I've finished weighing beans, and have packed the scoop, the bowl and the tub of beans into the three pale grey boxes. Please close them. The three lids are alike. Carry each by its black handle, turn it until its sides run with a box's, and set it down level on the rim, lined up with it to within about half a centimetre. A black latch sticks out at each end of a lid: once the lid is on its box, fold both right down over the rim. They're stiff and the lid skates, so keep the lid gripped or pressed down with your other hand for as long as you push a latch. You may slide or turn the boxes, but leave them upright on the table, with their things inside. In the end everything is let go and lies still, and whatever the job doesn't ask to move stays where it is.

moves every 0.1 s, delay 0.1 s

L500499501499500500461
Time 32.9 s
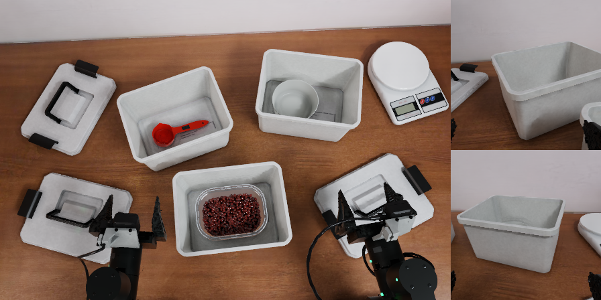C570 R560681295482508598598507517087 L447685292503510599600506496087

L499499501498500500461
L498496505493499498482
L496491509489498497500
L493482517484495495500
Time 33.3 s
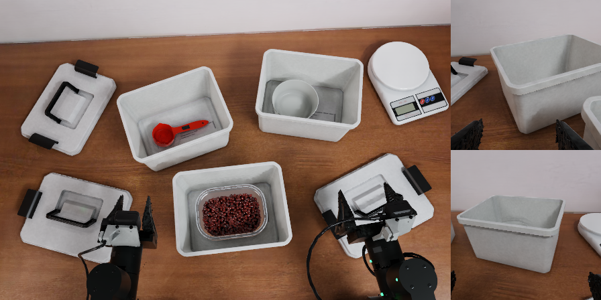C570 R560681295482508598598507517087 L446687292503517599600505496048

L491474524481493493500
L489475532476491492500
L487476538474489491500
L485478546474487492500
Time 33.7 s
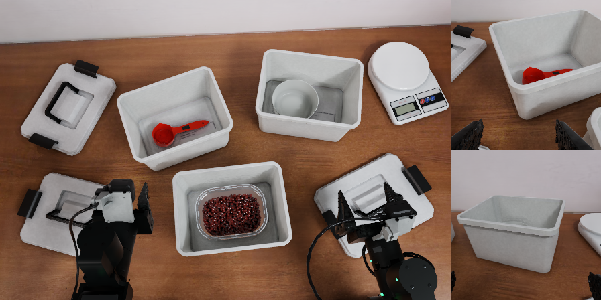C570 R560681295482508598598507517087 L445684299501545589600499500048

L484480551475486493500
L482486555475485494500
L482491557475485495500
L482497556477485496500
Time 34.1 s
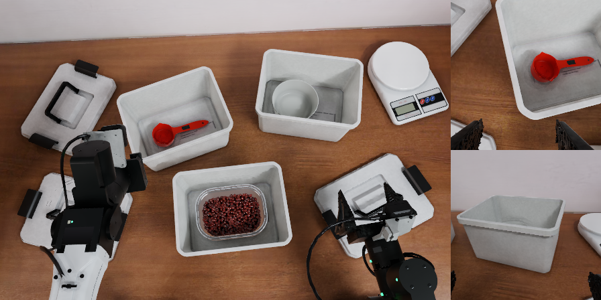C570 R560681295482508598598507517087 L441683314496577564599495512048

L483501555479485497500
L484506547483486498500
L485507542486487499500
L487506531490489500500
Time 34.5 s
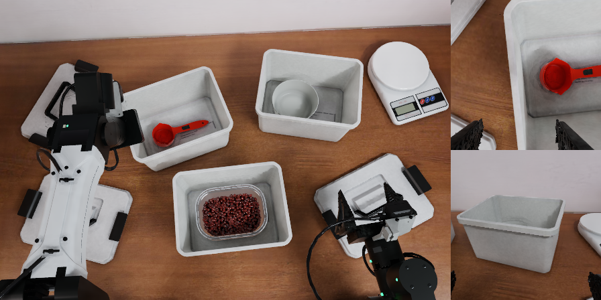C570 R560681295482508598598507517087 L438686329493592538597497525048

L488504526493491501500
L490502517496493501500
L491501513499494501500
L492500508500495501500
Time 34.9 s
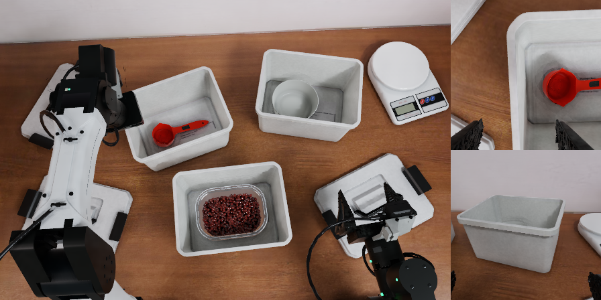C570 R560681295482508598598507517087 L436688335492596528595499531048

L492499507501496501500
L493500506500497501500
L493500506500497501500
L494500506500497501500
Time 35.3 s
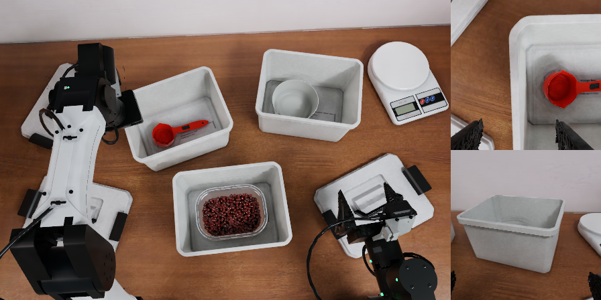C570 R560681295482508598598507517087 L436687335492596528595499532048

L495501504
L497501502
L498500501
hold
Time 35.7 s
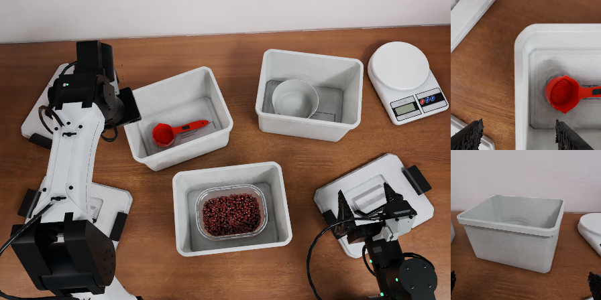C570 R560681295482508598598507517087 L434688336491596528594499534048

hold
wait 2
L500503501
L500504501
L499512503
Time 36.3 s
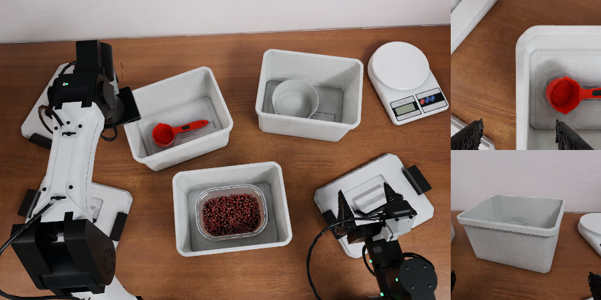C570 R560681295482508598598507517087 L434688337490596528594500534048

L498519505
L497527505500500501500
L498533501
L498531499497500500500
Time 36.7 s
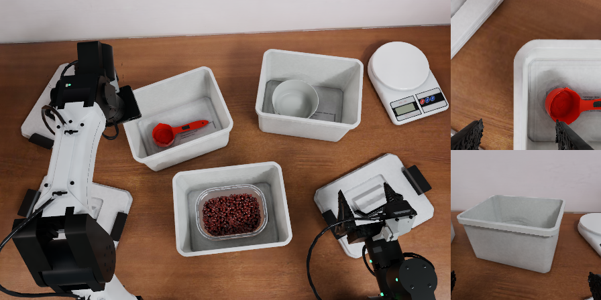C570 R560681295482508598598507517087 L433691340490595531594499535048

L498526499
L499520498
L500516497
L501513496
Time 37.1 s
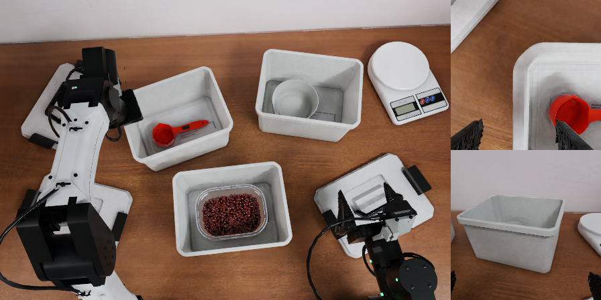C570 R560681295482508598598507517087 L433697341489595530593499535048

L501511496
L501510496
L501510496
L501510496
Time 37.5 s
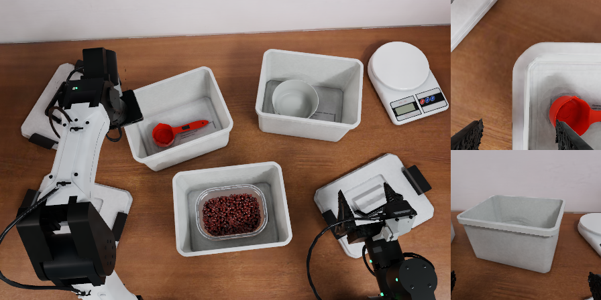C570 R560681295482508598598507517087 L433698341489595530593499535048

L501508497
L501504498
hold
hold
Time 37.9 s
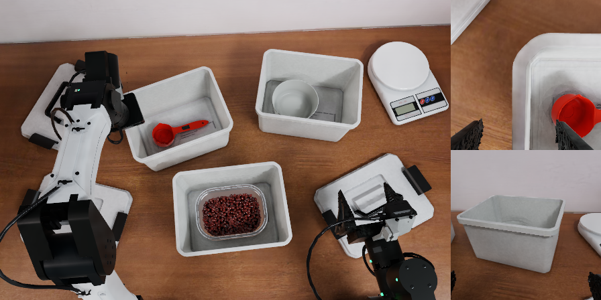C570 R560681295482508598598507517087 L433700340489595528593500535048

hold
hold
L501499500500500500460
L501499500500500500460
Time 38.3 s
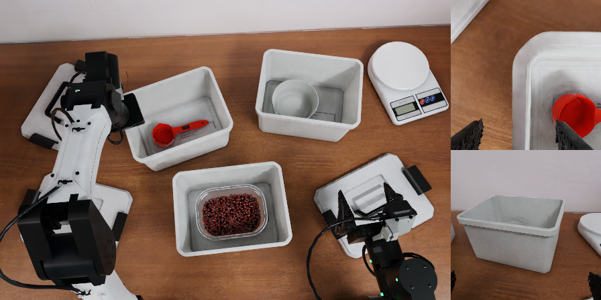C570 R560681295482508598598507517087 L433700340489595528593500535037

L501499501500500500475
L500499501500500500493
L500499500500501501494
L500499500500501501494
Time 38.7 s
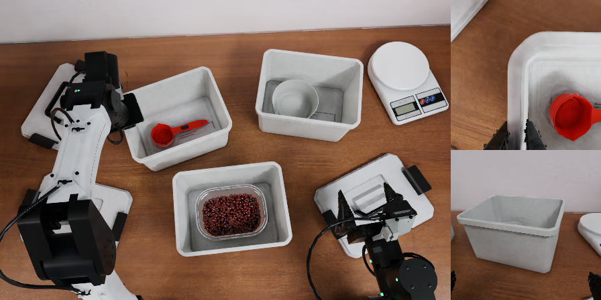C570 R560681295482508598598507517087 L433700340490595528593499536007

L500499500500501501494
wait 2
L498499501
L496499502500502501494
L492499505500506501494
L487499509500509501494
L479499514500514502494
L474499517500517502494
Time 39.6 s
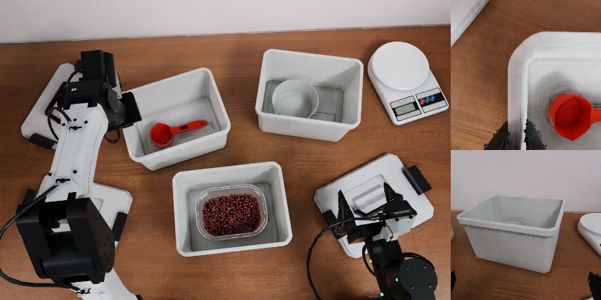C570 R560681295482508598598507517087 L431700341493595529595498531007

L471498517500518503494
L471499516500519504494
L476499514499517504494
L479500512499515504495
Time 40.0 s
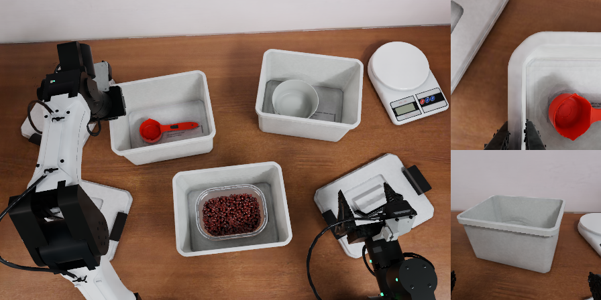C570 R560681295482508598598507517087 L424700347498595531599497515006

L484501508499512504495
L487501504499509504495
L489501502500506504495
L490501501499504504495
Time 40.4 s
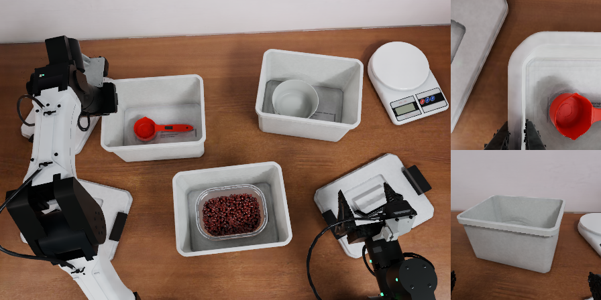C570 R560681295482508598598507517087 L421699349502595531600497505006

L491501501499503504534
L491501501499502504534
L492500501500501502521
L495498502
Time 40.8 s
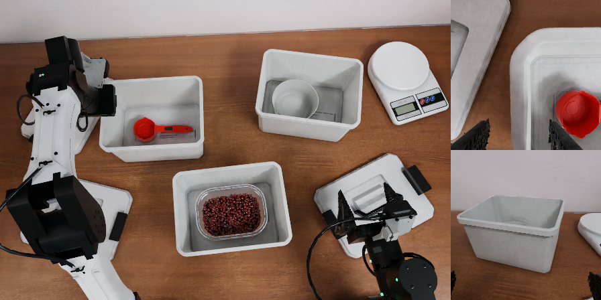C570 R560681295482508598598507517087 L420700349499596529600500502039

L497497502
L500498502
L501498502
hold
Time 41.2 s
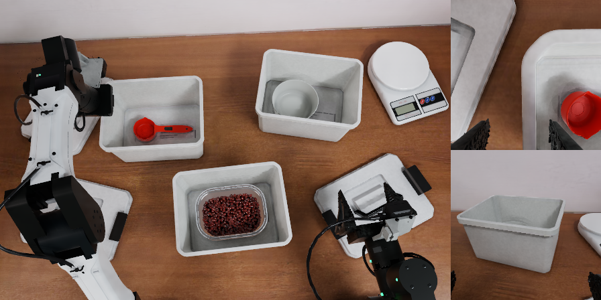C570 R560681295482508598598507517087 L418700349499595530600501502039

hold
hold
hold
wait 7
R501501500498500500466 L501496500
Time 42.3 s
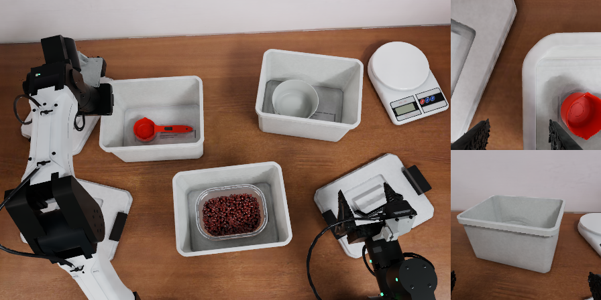C570 R560681295482508598598507517087 L418700350499595530600501502039

R502502499496501500466 L501491500
R508505498488503501484 L501478501
R513504497482505502500 L502468501
R519498496477507506500 L515464504505505500461
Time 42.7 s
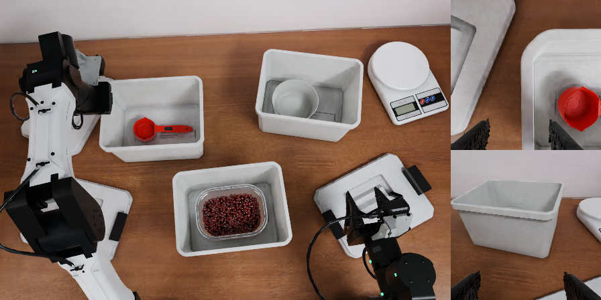C570 R562687294485520597599508514053 L419696348500596528600500502039

R520496495473508509500 L528465506508509499461
R521498495471509514500 L551471505511517497486
R520499496471509517500 L572467506516523495500
R519499497473510521500 L586464505520529494500
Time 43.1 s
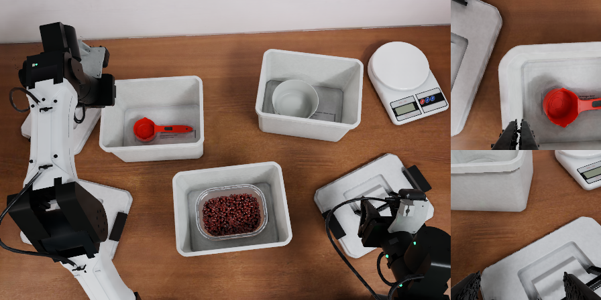C570 R571692290494555583598518495053 L426690351504594534600498495000

R518499499474511523500 L589465501520531493500
R517498500477512525500 L589470499519531493500
R518498501479514527500 L588475497517531493500
R519499501481516528500 L588476496517532493500
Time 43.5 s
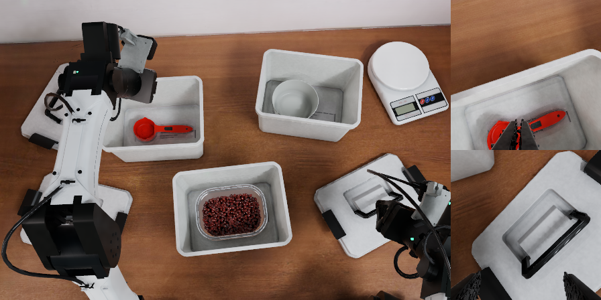C570 R578697287488581557589535469053 L453683356522584549594495466000

R519499503483517529500 L588475496518532493500
R519499503485518530500 L585473495519532493500
R519500504487519531500 L584473494519532493500
R517500507491518527500 L575477492517529494500
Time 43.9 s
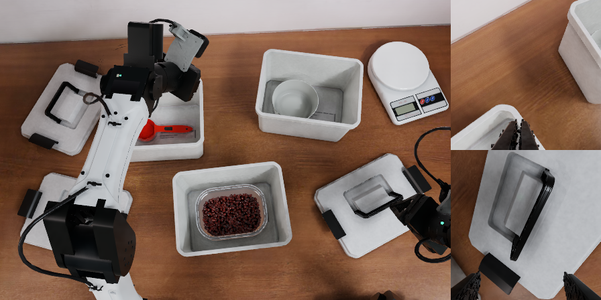C570 R585701284469588536565547441053 L480678360544572553579497439000

R514501508493516524500 L568482493515527495500
R506504511497512517500 L554488496512522496500
R501506514500509511500 L543492498510518497500
R498504513502506507500 L529493498508512498500
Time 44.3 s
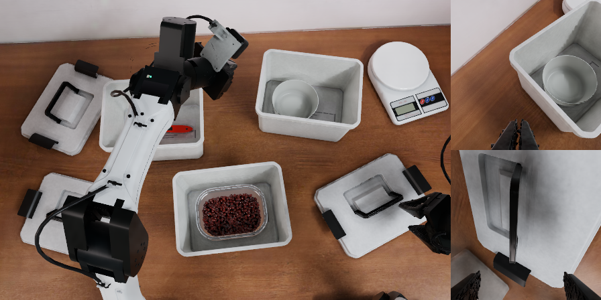C570 R588705284455583531544551426053 L499673360561562550562502422000

R496505511501504505500 L521491498507509499500
R495504506501503504500 L514491498506507499500
R494503504500502504500 L511492498505505499500
R494502502500501504500 L510494498504504500500
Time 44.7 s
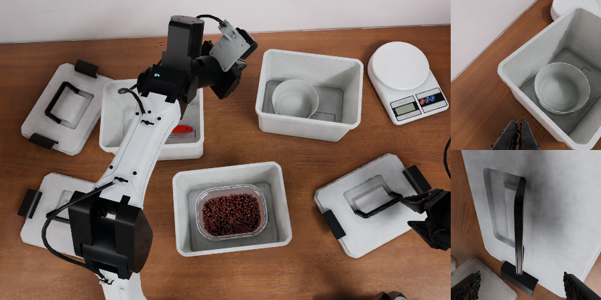C570 R589706287454582534539553425053 L503673360564560548558503418000

R495501503501500503500 L509495498504504500500
R495501503 L509495498504504500500
R495501503 L508496498503503500500
R496501502 L505497498
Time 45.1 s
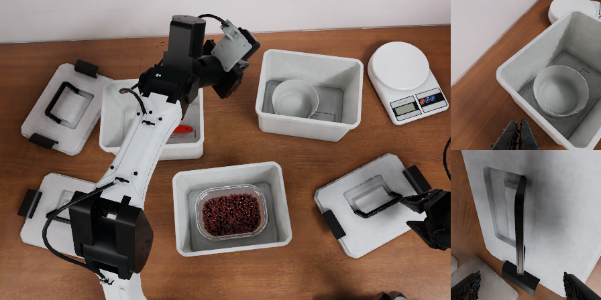C570 R588706287454582535538554425053 L505672360566558548556505417000

R497501501 L502498499
L500498500
hold
hold
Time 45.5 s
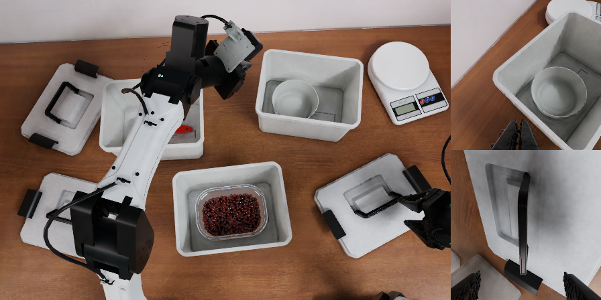C570 R587706287452581535537555425053 L506672359566558547555506417000

hold
R499502501
R498504501
R493510503
R489515505500501500500
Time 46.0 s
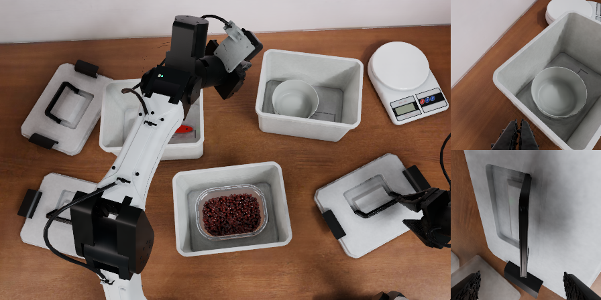C570 R587707288453581535538555426053 L506672359566558547555506417000

R486519506
R486520505499502501500
R488518503499502501500
R491516501498503502500
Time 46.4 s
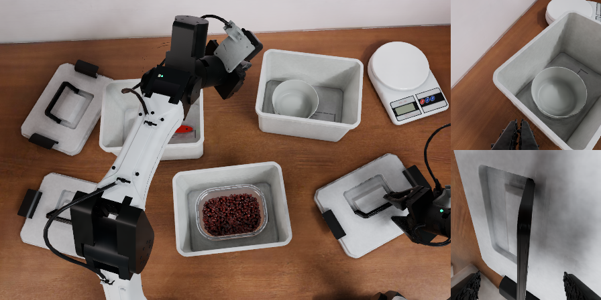C570 R583714291454581537540556427053 L506672359566558547555506417000

R494511500498502502480
R496508500498502501480
R498505500499501500490
R499503500
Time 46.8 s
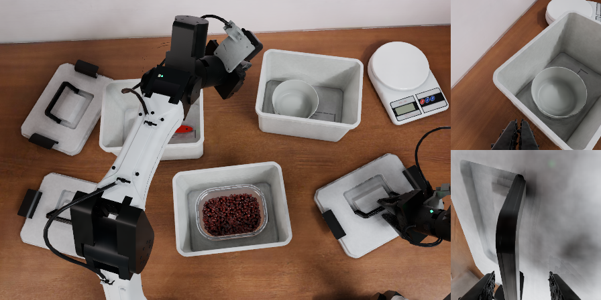C570 R581718291453580536538555426033 L506672359566558547555506417000

hold
hold
hold
hold
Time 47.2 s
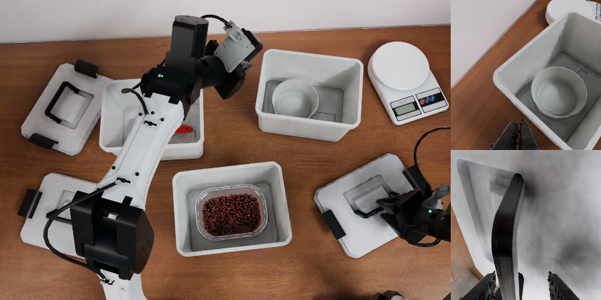C570 R580718291453580536537555425033 L506672359566558547555506417000

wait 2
R501500500500500500468
R501500500500500500468
R501500500500500500491
R502501499499500499495
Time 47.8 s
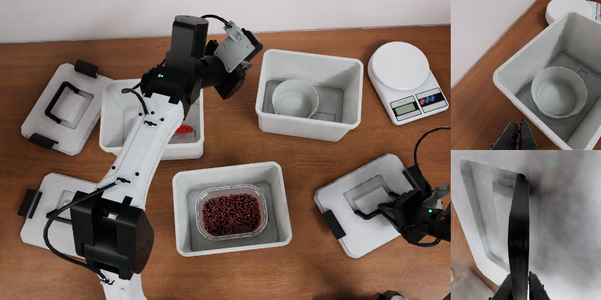C570 R580718291453580537537556426007 L506672359566558547555506417000

R502501499499500499495
R502501499499500499495
R502500499
hold
R501494499
R501488500
R501469502
R500452505
R500432517505503497495
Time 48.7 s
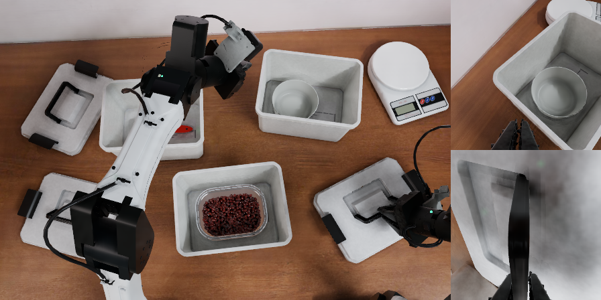C570 R579715288451582531536551422007 L506672359566558547555506417000

R499420527508504496495
R494417531507506497495
R490418532506508498495
R484431536504511499495
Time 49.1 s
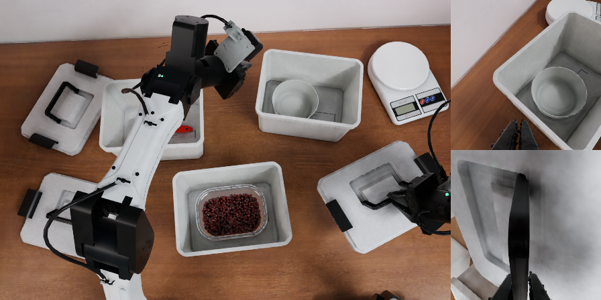C570 R577693294454583532537551422007 L506672359566558547555506417000

R480441540503513500495
R472460547501517501495
R468474554499521502495
R465485561498525504495
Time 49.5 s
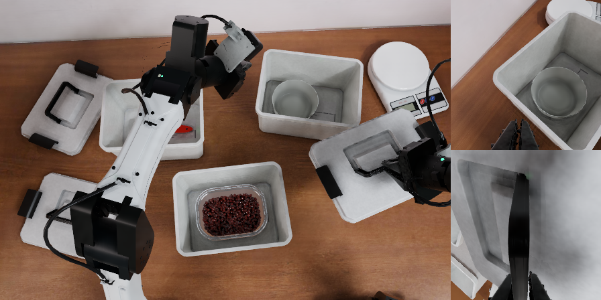C570 R569679307460583538533552421007 L506672359566558547555506417000

R465488563498527504495
R466487565499528504495
R467486566501528504495
R470485563502527503495
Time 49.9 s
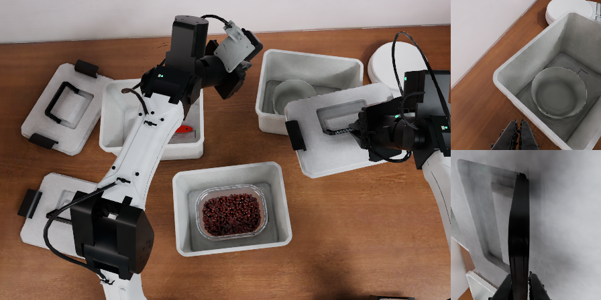C570 R555679328467584542516549415007 L506672359566558547555506417000

R471484560502526503495
R477486553503523502495
R480489548505520502495
R486494537505516502495
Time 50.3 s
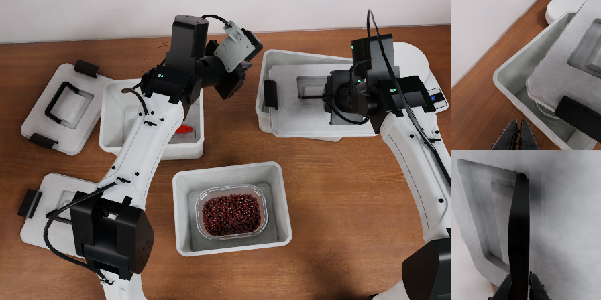C570 R544680345476585546498547412007 L506672359566558547555506417000

R489496531505513502495
R493494522505509502495
R494490518506506501495
R495486514506504501495
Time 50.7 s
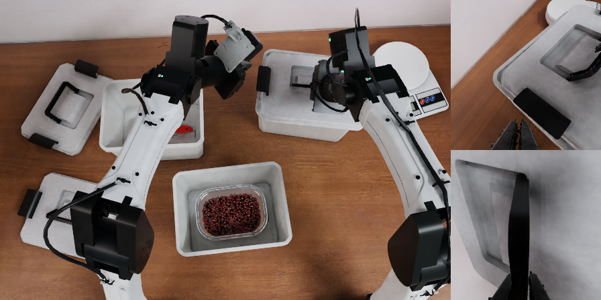C570 R541685352481586548488547412007 L506672359566558547555506417000

R495483512506503501495
R496483510505502501495
R496483510505501501495
R496483509505500501495
